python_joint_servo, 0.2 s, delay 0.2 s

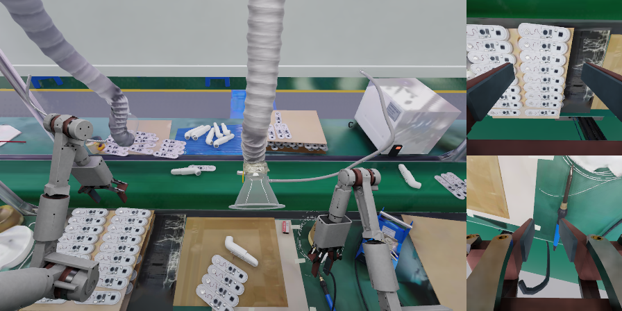R joints 119 -87 -93 -89 14 141 -2, 354 -263 83, -41 7 -91, 17 -97 -16, 33. L joints -115 -86 102 -113 -13 135 -19, 529 404 195, 1 -2 -100, 1 -100 2, 78. Torso joints 644. Base. Camera 112 1 812, 72 1 -70, 1 -100 0
right.servo_j([2.077, -1.524, -1.630, -1.551, 0.238, 2.461, -0.039])
right.gripper.move(0.033)
left.servo_j([-2.001, -1.502, 1.773, -1.973, -0.226, 2.354, -0.327])
left.gripper.move(0.078)
torso.move(0.644)
base.move(0.000, 0.000, 0.000)

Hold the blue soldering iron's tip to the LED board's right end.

right.servo_j([2.028, -1.478, -1.586, -1.526, 0.219, 2.460, -0.011])
